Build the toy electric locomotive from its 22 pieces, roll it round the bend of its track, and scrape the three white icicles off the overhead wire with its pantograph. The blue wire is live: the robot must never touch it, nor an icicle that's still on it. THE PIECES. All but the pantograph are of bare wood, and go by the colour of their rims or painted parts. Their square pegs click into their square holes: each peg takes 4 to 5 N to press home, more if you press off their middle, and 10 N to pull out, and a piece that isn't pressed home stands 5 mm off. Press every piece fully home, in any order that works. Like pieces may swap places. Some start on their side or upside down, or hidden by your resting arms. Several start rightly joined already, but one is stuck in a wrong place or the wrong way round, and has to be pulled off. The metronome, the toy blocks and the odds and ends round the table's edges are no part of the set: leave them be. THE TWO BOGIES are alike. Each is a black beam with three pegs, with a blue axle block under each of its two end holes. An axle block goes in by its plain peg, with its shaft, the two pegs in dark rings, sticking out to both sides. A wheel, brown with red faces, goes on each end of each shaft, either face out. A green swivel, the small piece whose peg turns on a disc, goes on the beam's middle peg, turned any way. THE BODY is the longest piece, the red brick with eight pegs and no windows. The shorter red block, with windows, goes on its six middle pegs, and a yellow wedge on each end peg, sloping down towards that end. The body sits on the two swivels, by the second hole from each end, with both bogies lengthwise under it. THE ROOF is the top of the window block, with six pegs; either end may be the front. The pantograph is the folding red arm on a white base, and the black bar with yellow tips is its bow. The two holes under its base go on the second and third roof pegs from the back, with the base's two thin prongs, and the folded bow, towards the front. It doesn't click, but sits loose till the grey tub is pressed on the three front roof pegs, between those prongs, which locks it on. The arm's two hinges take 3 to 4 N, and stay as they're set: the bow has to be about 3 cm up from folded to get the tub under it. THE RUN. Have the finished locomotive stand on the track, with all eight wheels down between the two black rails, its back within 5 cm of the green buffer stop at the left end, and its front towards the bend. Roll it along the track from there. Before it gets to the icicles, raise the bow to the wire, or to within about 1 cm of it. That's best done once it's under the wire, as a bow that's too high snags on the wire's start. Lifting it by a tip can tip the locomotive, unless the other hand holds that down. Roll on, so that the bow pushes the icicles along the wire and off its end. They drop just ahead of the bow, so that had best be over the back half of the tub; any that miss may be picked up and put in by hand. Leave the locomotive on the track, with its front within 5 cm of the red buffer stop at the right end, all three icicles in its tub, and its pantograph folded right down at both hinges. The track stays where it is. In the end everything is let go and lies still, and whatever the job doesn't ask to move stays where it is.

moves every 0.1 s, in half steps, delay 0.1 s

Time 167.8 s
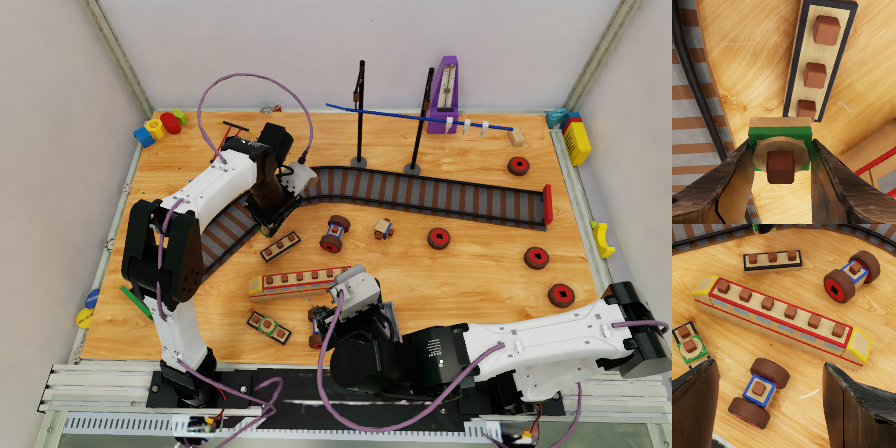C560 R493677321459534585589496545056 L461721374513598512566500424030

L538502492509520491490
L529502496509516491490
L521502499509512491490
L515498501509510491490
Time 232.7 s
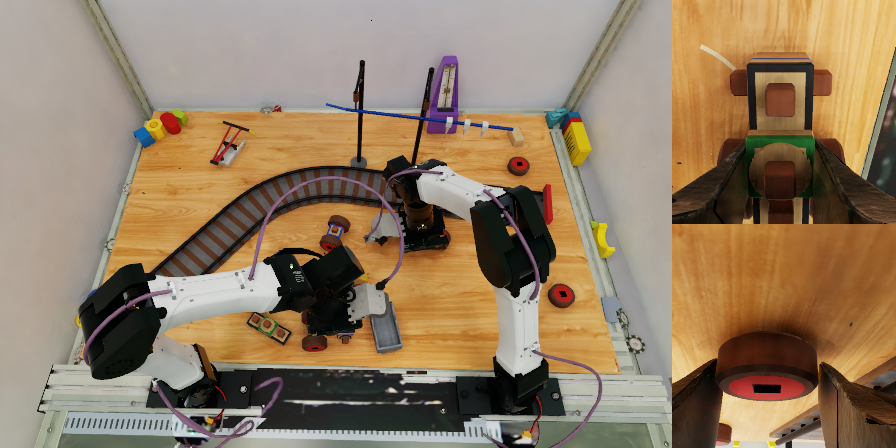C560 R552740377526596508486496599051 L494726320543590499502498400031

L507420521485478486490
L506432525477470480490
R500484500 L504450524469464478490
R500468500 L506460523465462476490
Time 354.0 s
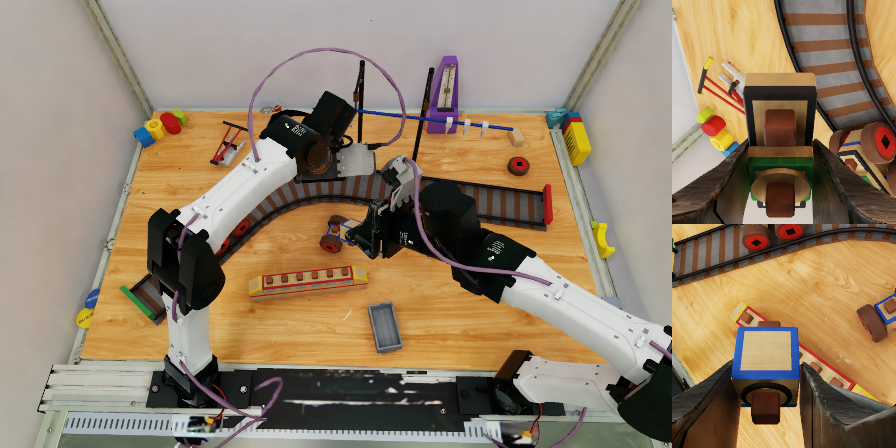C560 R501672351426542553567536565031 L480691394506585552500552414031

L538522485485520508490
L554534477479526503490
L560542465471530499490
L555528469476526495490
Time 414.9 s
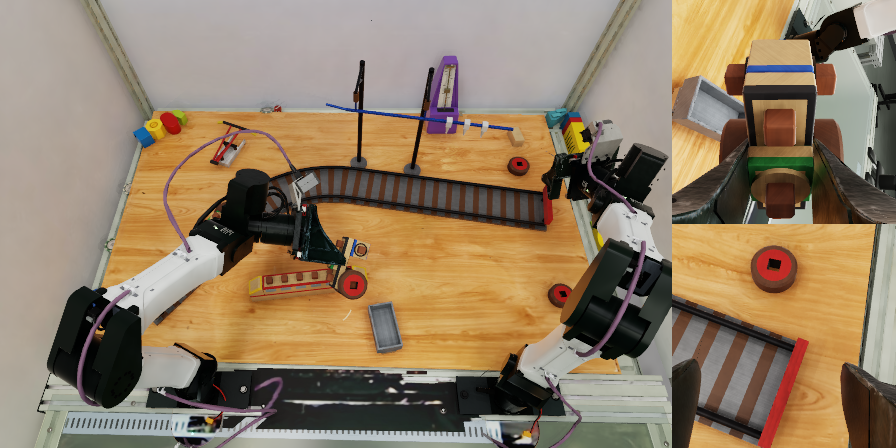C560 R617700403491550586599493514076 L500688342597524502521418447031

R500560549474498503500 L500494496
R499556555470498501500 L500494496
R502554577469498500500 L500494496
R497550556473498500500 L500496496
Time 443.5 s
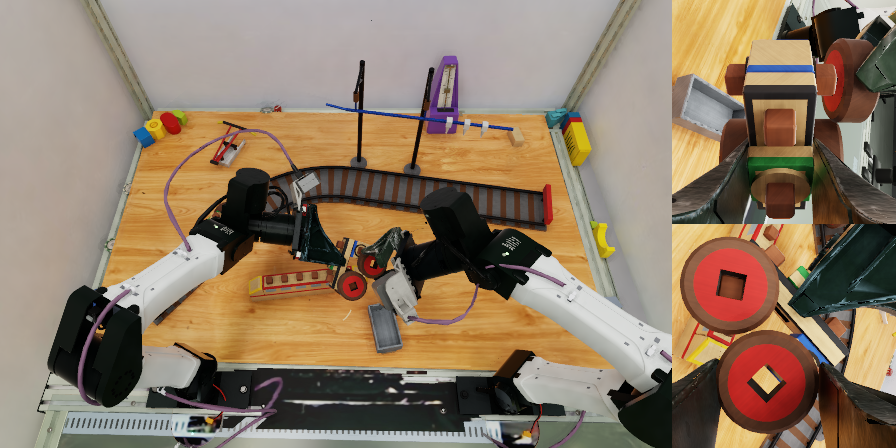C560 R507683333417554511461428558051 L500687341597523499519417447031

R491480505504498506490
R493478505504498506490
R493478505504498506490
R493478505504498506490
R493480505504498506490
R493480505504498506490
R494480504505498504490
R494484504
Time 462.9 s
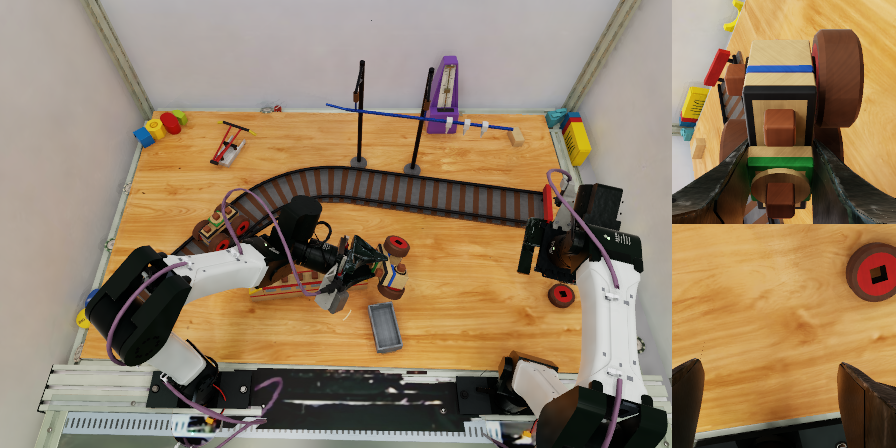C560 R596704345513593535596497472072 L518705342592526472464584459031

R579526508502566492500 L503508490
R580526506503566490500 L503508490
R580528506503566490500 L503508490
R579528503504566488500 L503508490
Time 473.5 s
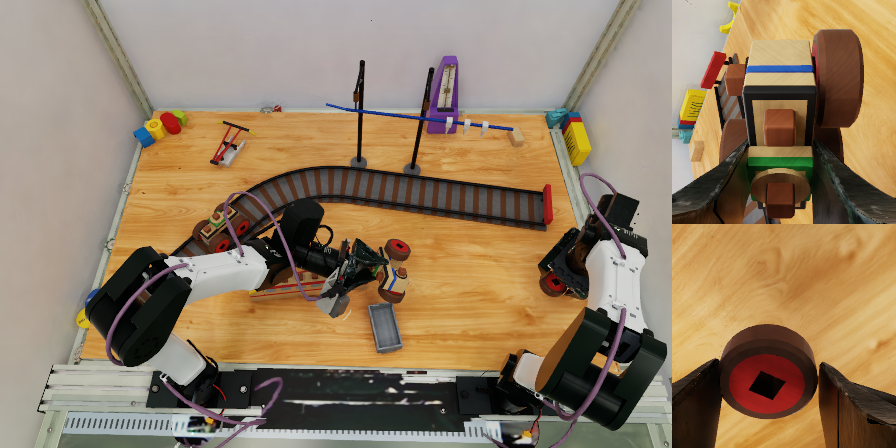C560 R609720345515597520573503432051 L518707341592528471462584461031

R426442492504464515490
R427442495505466516490
R422440495505464516490
R435444497507470512490
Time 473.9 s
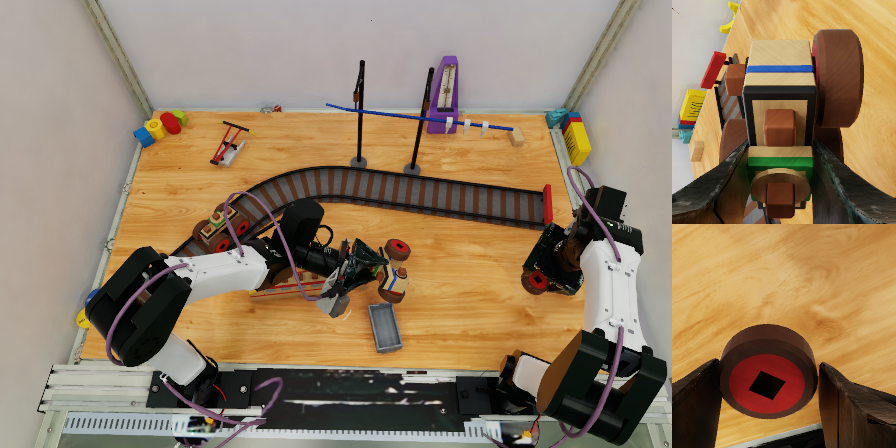C560 R597715345502598522584510447051 L518707341592528471462584461031

R429440499509466513490
R427438495510466516490
R435442497508470515490
R428438496507468517490
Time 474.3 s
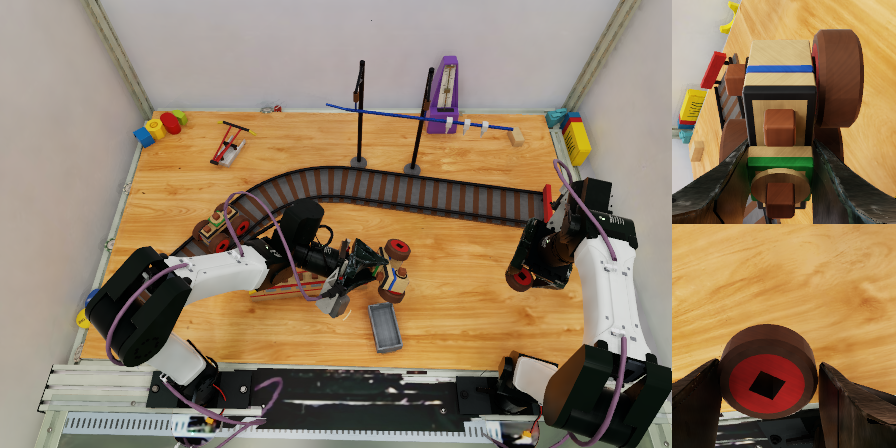C560 R586709345492597523591517463051 L518707341592528471462584461031

R423436493507466517490
R433442496506470514490
R427442495507466517490
R426442492504466520490
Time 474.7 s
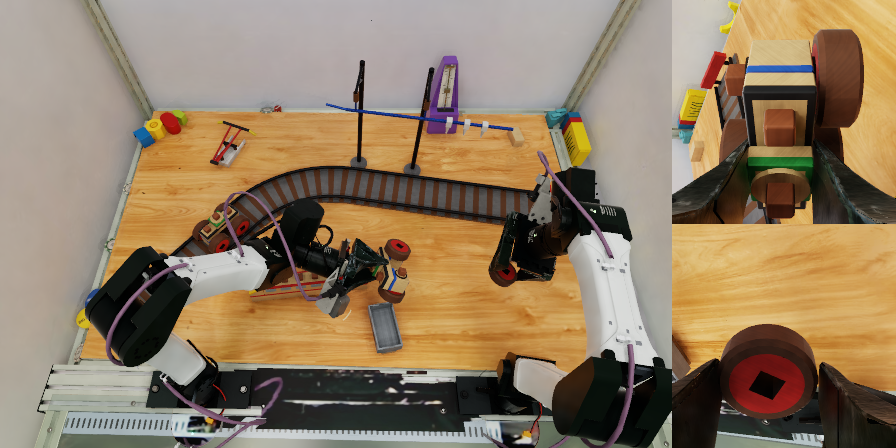C560 R576703345481596523595524479051 L518707341592528471462584461031

R434448494503470517490
R428444493502468519490
R424442492501466521490
R433446491502470519490
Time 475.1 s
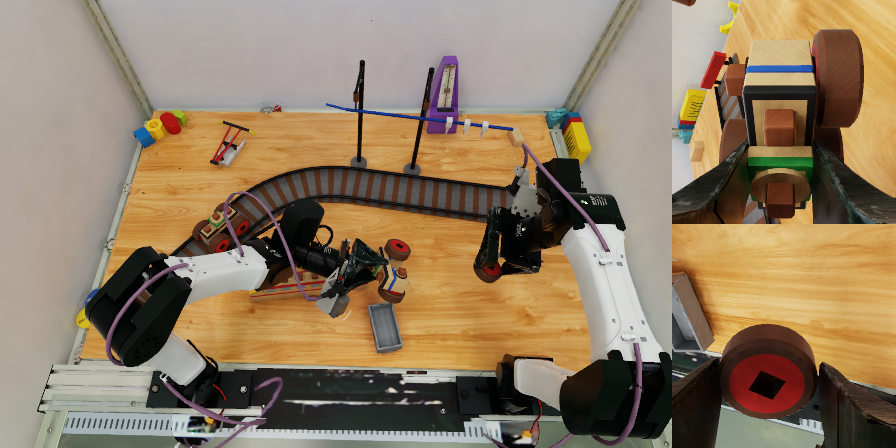C560 R566698345471594520595530494051 L518707341592528471462584461031

R426444492501466521490
R423444489501466521490
R431448491500470518490
R425448490501466521490
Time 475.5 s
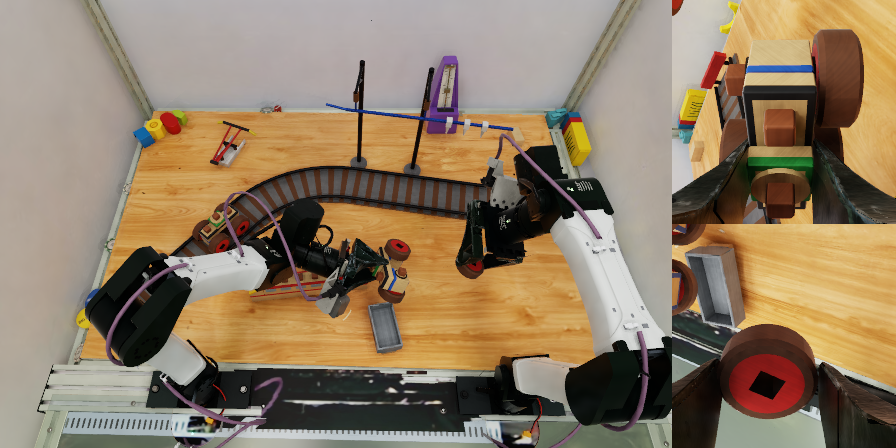C560 R555693345461591513592538510051 L518707341592528471462584461031

R425450490499468520490
R431454491499470520490
R435470492500474518490
R446484491499480515490
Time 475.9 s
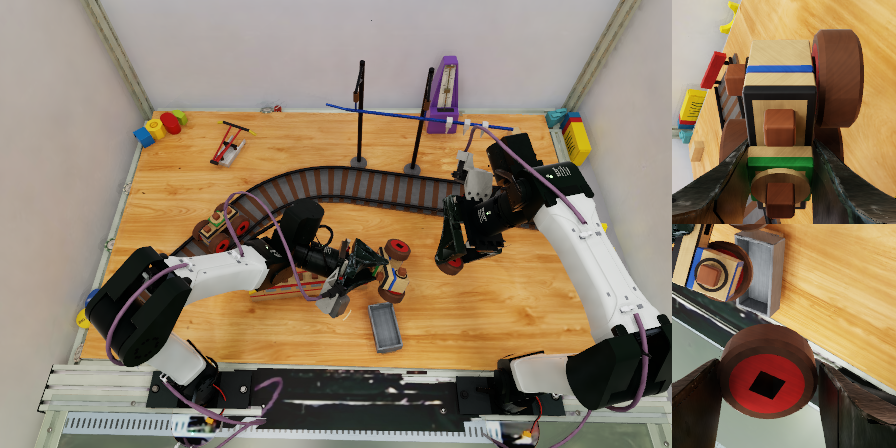C560 R544689344454588506587544524051 L518707341592528471462584461031

R450492493500482513490
R453492499502484514490
R462496506503492513490
R471500506504496511490
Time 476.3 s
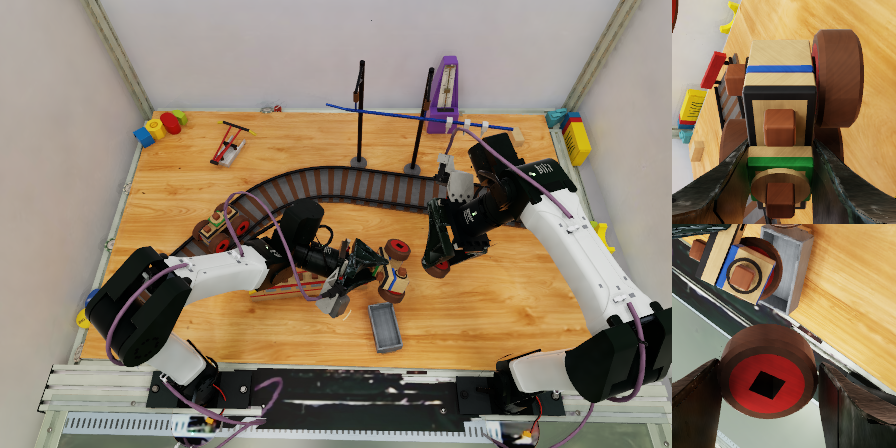C560 R538689343450587500583547531051 L518707341592528471462584461031

R473502505503498508490
R477506502501500507490
R476504504499502506490
R476506504499502506490
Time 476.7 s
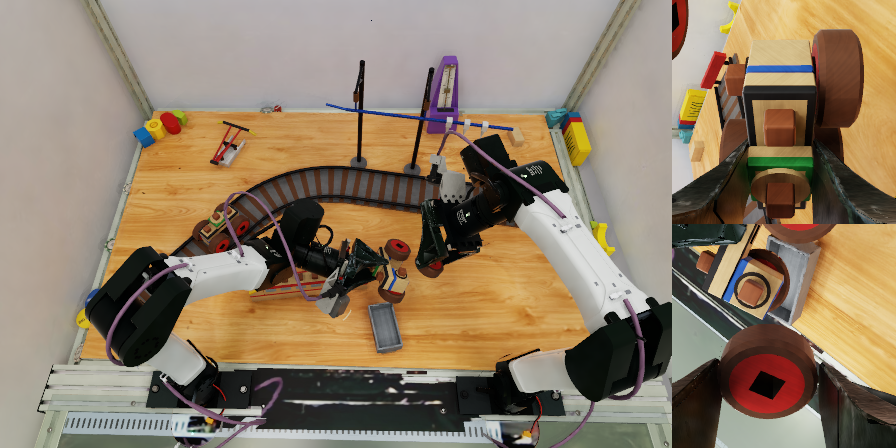C560 R535691344449586500581548534051 L518707341592528471462584461031

R479502503499504506490
R484500501497504505490
R488496501497504505490
R491494500
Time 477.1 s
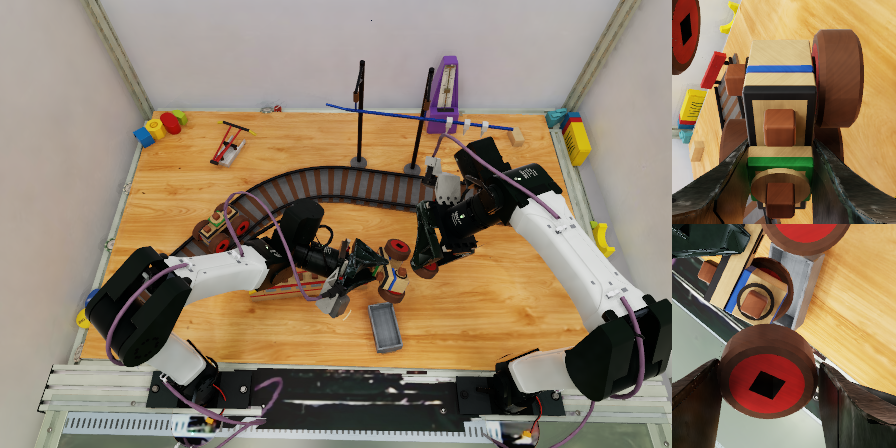C560 R533692344449586500581548534051 L518707341592528471462584461031

R491494500
R491494500
R491494500
R492494498
R492494498
R492494498
R492494498
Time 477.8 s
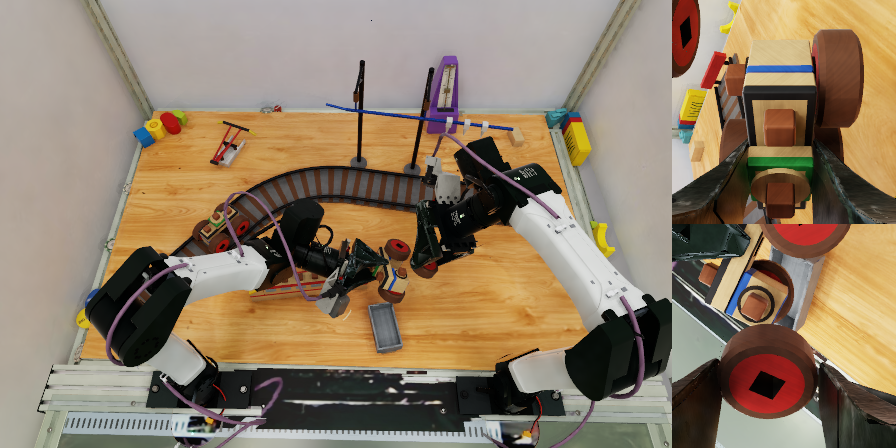C560 R533692344448586500581549533051 L518707341592528471462584461031

R492494498
R495496497
R496496498
hold
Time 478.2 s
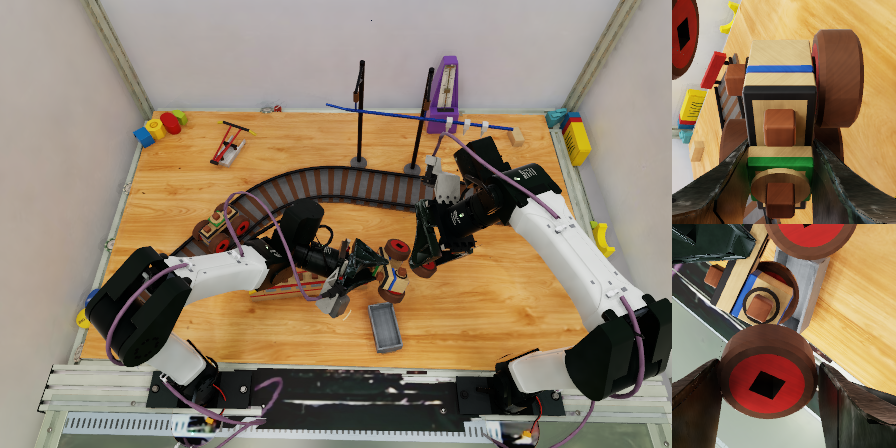C560 R533692344447585500580550532051 L518707341592528471462584461031

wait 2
R496504500
R491508500502498501490
R486512502
R486514502504498502490
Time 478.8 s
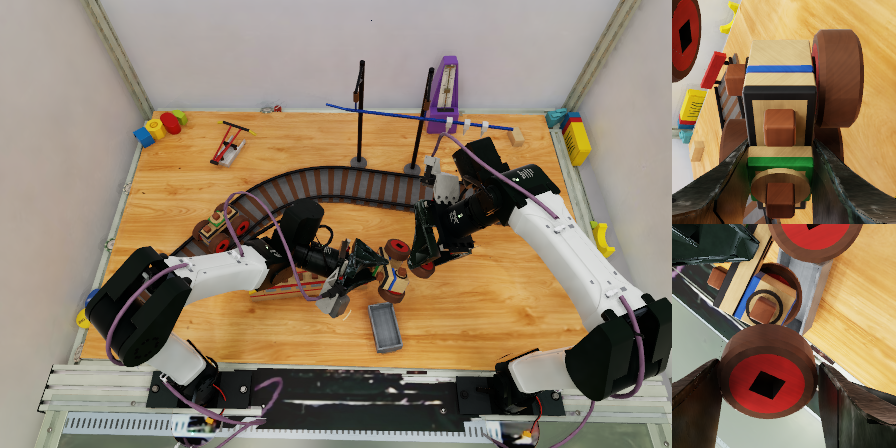C560 R532692344447585500580551532051 L518707341592528471462584461031

R486514506
R486516506
R490508506
R489508508504500502490
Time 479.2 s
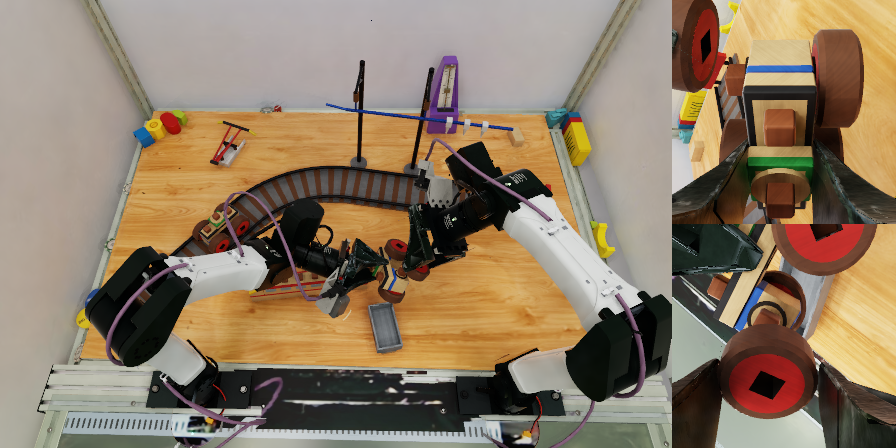C560 R529695344446584499579551534051 L518707341592528472462584461031

R489510508504500500490
R492510507
R491512505504498500490
R492514507
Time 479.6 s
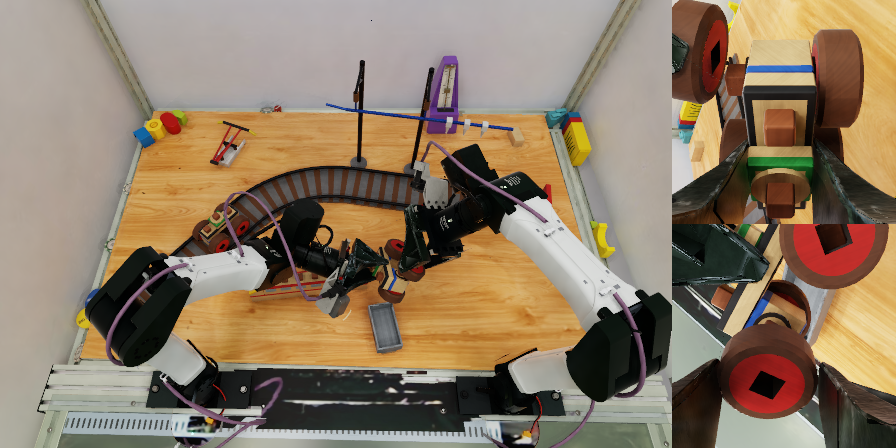C560 R528695344445584500578551535051 L518707341592528472462584461031

R492514507
R495508506
R498504508
R502504505
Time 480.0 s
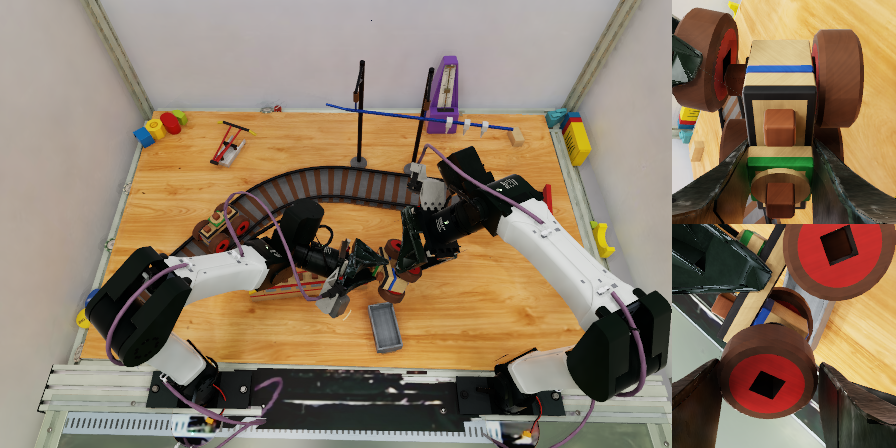C560 R526697344445583500578552536051 L518707341592528472462584461031

R502504505
R503504504
R503504504
R503504504
R503504504
R503504504
R503504504
R503504504
R503504504
R503504504
R503504504
R504504502
hold
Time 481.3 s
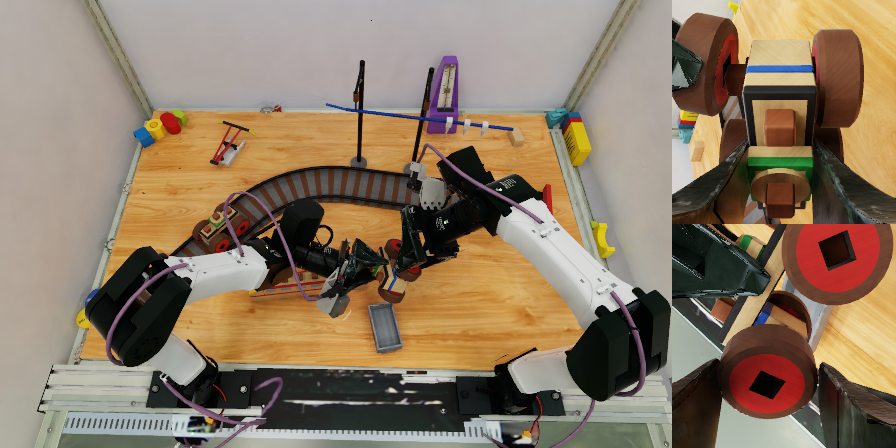C560 R526697345445583501578551536051 L518707341592528472462584461031

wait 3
R498502504
R497502505
R494502508
R490502511
R489500513
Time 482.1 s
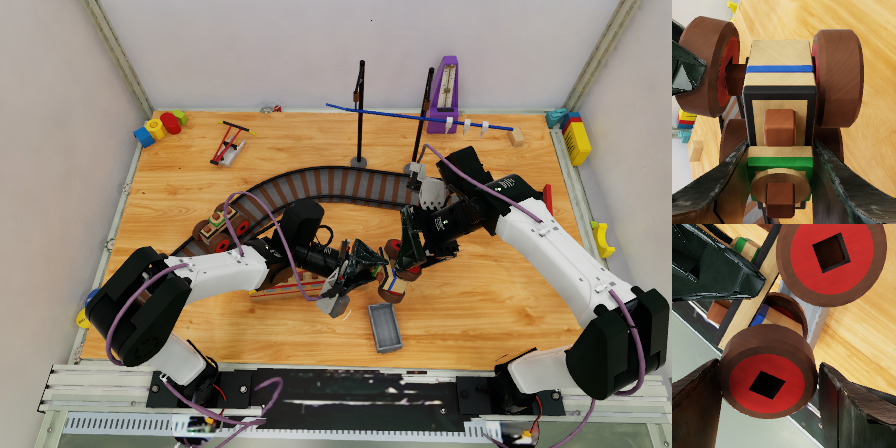C560 R526698345446584501579551535051 L518707341592528471462584460031

R487498514 L502496501
R489494513 L504494502
R490492511 L504492502
R490492511 L505490503503502495490
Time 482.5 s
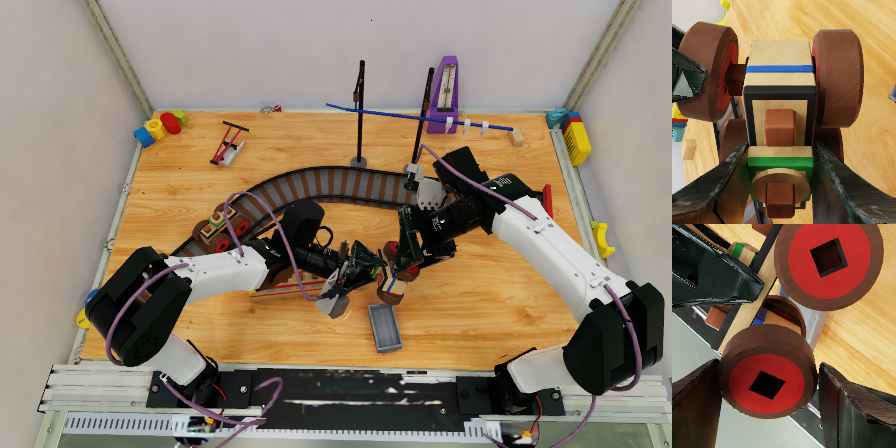C560 R526699346446584500579551535051 L517708340591529471461583459031

R489494508505500504490 L505490503503502495490
R488494510500496500490 L505490503503502495490
R488496510495492496490 L505490503503502495490
R489496508495492496490 L506488501503502495490
R490492506497492496490 L506486501504502493490
R494490504503492499490 L510484498504504493490
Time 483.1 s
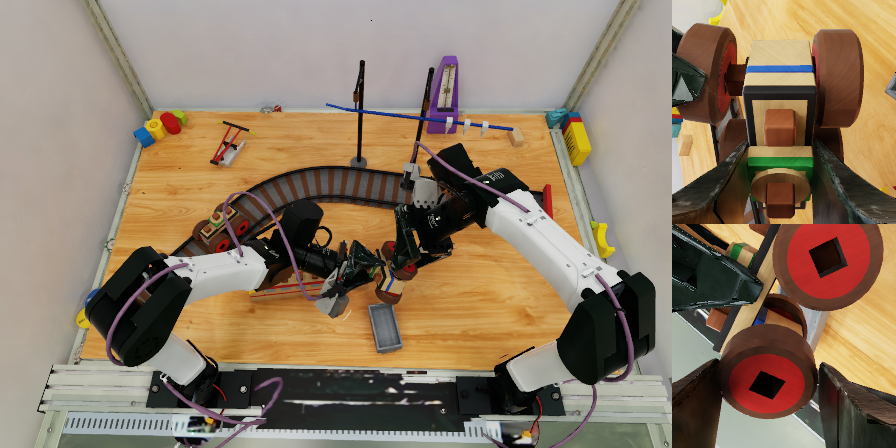C560 R525700346448585496580551533051 L517709341591530472461582458031

R496488503504494500490 L510482498504504491490
R496488503504494500490 L510484498504504493490
R498488504504494500490 L508486497503504495490
R498488504504494500490 L508486497503504495490
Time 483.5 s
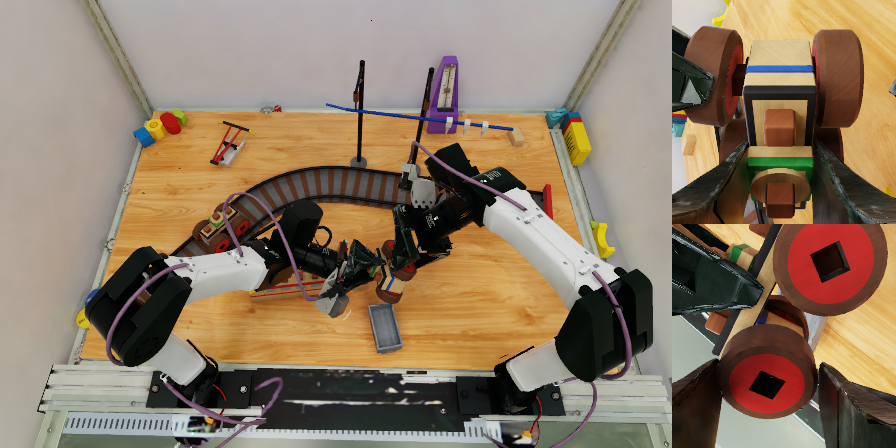C560 R524700346448585495580550533051 L517708341592529473462583459031

R498488504504494500490 L508486497503504495490
R498486504504494500490 L508486497503504495490
R498486504504494500490 L508486497503504495490
R498488504 L508488497503504495490
R497490501 L506488496502504496490
R497490501 L506490496
